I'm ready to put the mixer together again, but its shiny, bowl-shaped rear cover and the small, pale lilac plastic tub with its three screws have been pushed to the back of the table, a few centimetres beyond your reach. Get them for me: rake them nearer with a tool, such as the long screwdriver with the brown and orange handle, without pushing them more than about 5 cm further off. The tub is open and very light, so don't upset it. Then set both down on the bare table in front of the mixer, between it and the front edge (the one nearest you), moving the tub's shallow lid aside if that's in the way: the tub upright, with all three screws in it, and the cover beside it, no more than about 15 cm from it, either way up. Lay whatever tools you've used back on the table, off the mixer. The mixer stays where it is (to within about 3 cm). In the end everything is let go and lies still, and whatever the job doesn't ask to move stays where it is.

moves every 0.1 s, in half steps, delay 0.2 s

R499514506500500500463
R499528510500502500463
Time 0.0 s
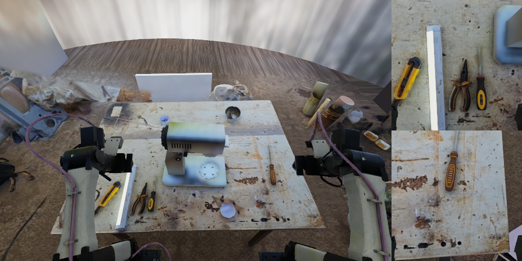C549 R604654343505587548600497495090 L425657346501588547600498502090

R497554520500504500481
R499566526
R496566532504506499500
R499562536508508499500
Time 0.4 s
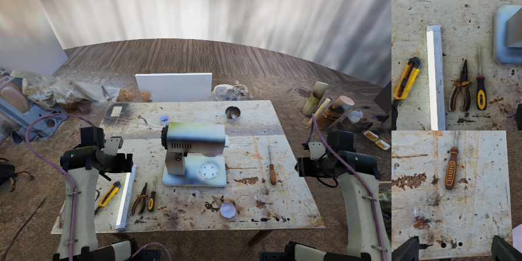C549 R604662345504589545600498495054 L425657346501588547600498502090

R501558542510508499500
R500564544510510499500
R501544536510508499500
R501550538508508499500
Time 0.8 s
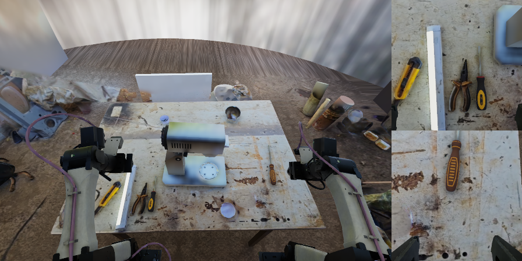C549 R603675348504590544600498493054 L425657346501588547600498502090

R501556542506508499500
R498572544504508499500
R499556536504508499500
R501554536506508499500
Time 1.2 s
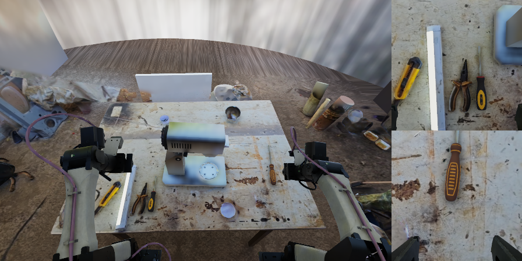C549 R602685353505589545600498491054 L425657346501588547600498502090

R503554541508508499500
R501572542506508499500
R500560532504508501500
R500550532504508499500
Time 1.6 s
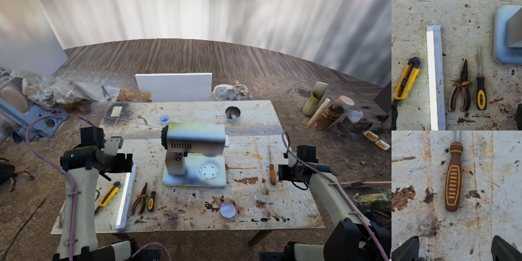C549 R602696357506589544599499489054 L425657346501588547600498502090

R502538533508506499500
R500542530506506499500
R501544520502506498500
R500534518
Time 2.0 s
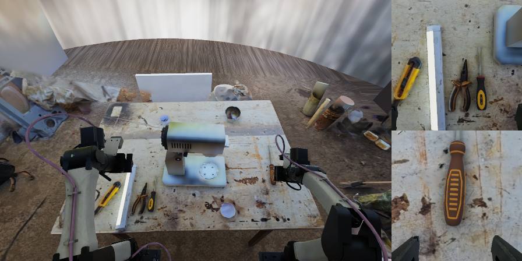C549 R602705361507589544599499487054 L425657346501588547600498502090

R500526516
R500516512
R501516508
R501518506
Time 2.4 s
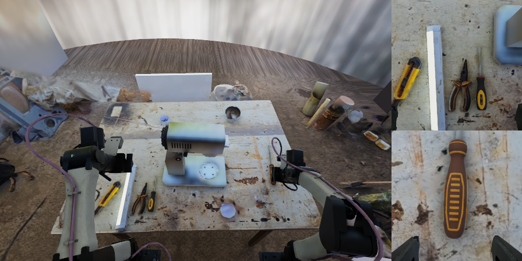C549 R602711363508589545599499485054 L425657346501588547600498502090

R501522504
R500524502
R500524502
R500518502
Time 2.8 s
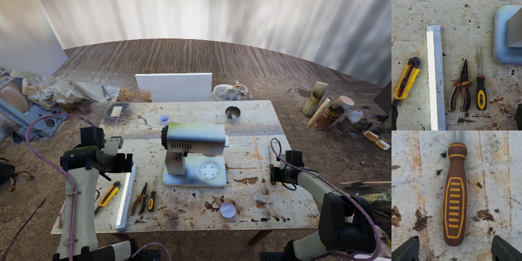C549 R602713364508589546599499485054 L425657346501588547600498502090

R500512502
R500508500
R500506500
R498506498
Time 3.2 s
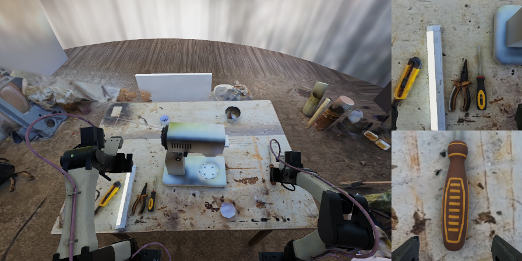C549 R602714365508589546599499485054 L425657346501588547600498502090

R499508496
R501506496
R500506498
hold
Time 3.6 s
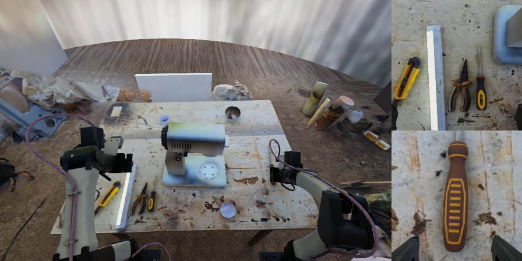C549 R602715365509589546599498485054 L425657346501588547600498502090

hold
hold
hold
R500504500
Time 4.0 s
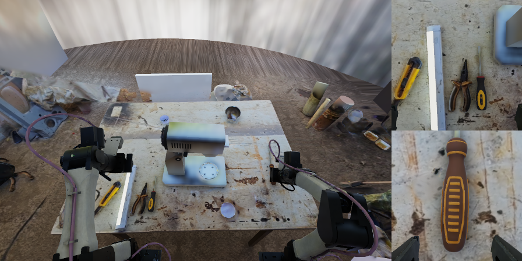C549 R602715365509589545599498484054 L425657346501588547600498502090

R502510500502502502500
R502526500
R504540501
R504532502
R503526508
R502520514
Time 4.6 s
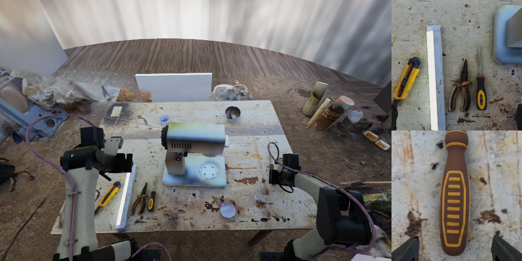C549 R602720364509589544599498484054 L425657346501588547600498502090

R502522514
R503520508
R503514508
R503510510
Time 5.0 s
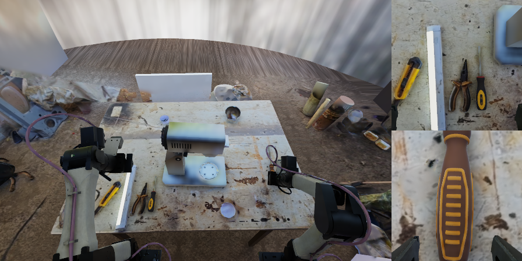C549 R602725364509589544599498484054 L425657346501588547600498502090

R501514508
R501518506
R501516504
R501512504
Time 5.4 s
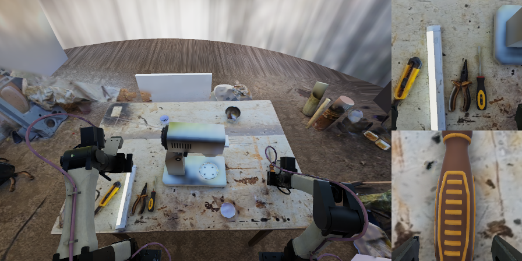C549 R602727365509589545599498484054 L425657346501588547600498502090

R501504504
R499502504
hold
hold
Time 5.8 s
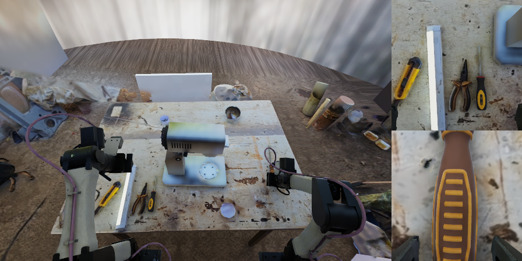C549 R602729366509589545599498484054 L425657346501588547600498502090

hold
hold
R500502500500500502460
R500500500500500502460
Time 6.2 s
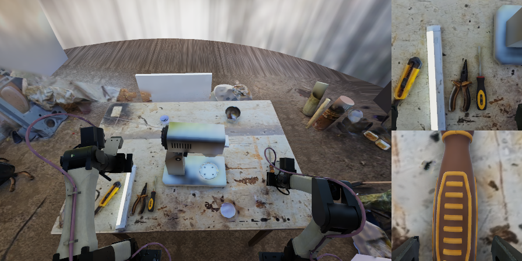C549 R602729366509589545599498484054 L425657346501588547600498502090

R502500500500500500467
R502500500500500500474
R502500500500500500474
R502500500500500500474
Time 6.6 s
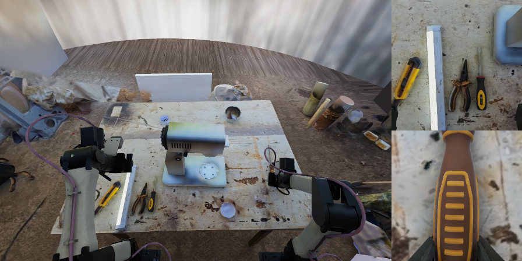C549 R602729366509589545599498484028 L425657346501588547600498502090

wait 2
R500492498
R500484498
R500458498
R500432498
R505414523501494496490
R511404556507490493490
R519416585512484487490
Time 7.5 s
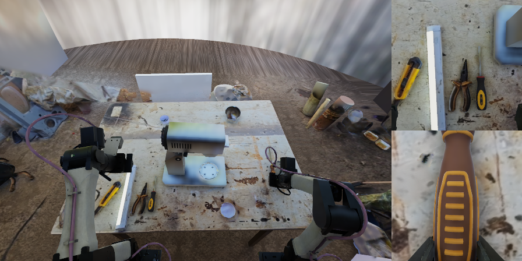C549 R602727364509590542599498483028 L425657346501588547600498502090

R522438594510480483490
R521468575504480484490
R521482573503478480490
R524478578503476478490
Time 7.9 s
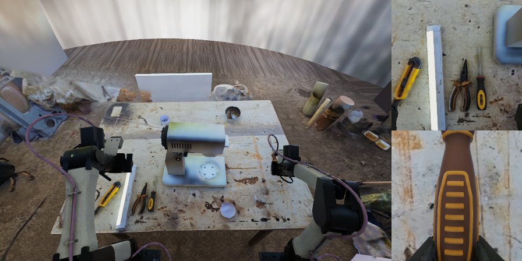C549 R605716377510588547599495489028 L425657346501588547600498502090

R526468582507478477490
R529462590511476473490
R531460591512476469490
R528466582510478471490
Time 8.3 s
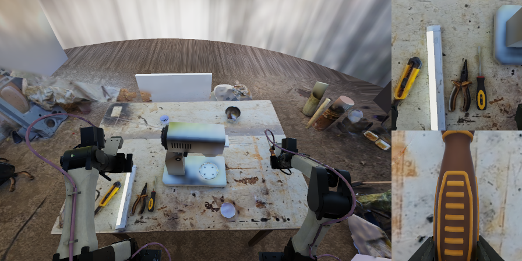C549 R607718387511588547599488500028 L425657346501588547600498502090

R529466586510478469490
R531464591511476465490
R527462586512478467490
R527458590513478463490
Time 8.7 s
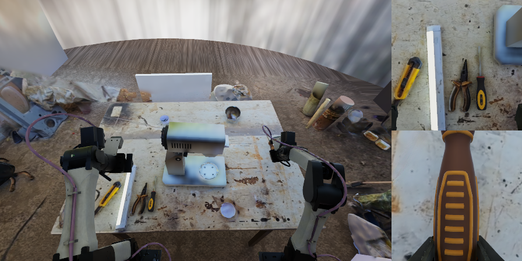C549 R611717398516585550597476510028 L425657346501588547600498502090

R526456594515478462490
R525456592517480464490
R524454594517480460490
R526450600519478458490
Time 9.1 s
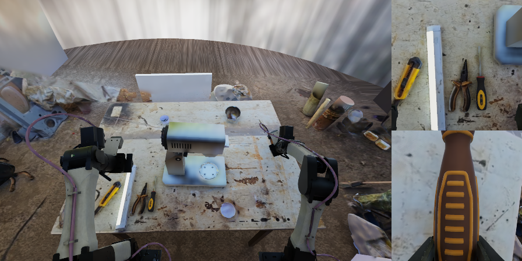C549 R616716410522581554591462519028 L425657346501588547600498502090

R520446595521480462490
R515442603525480461490
R513440606526480457490
R508440598525482461490
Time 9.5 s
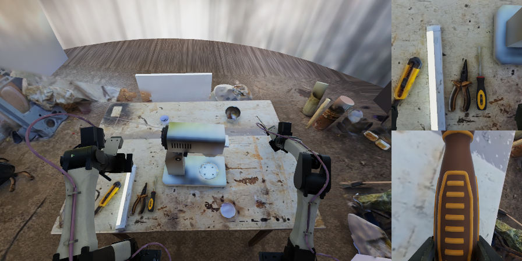C549 R620717421529576559581448527028 L425657346501588547600498502090

R505438599527482461490
R505434603527480459490
R504432591529484465490
R500432593529486465490
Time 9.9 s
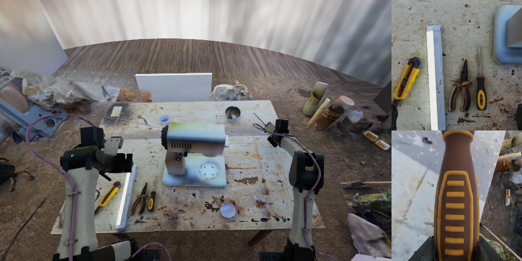C549 R622716432534568565569435531028 L425657346501588547600498502090

R494432592529486463490
R487430601533484464490
R480432594533484464490
R471438583530486468490
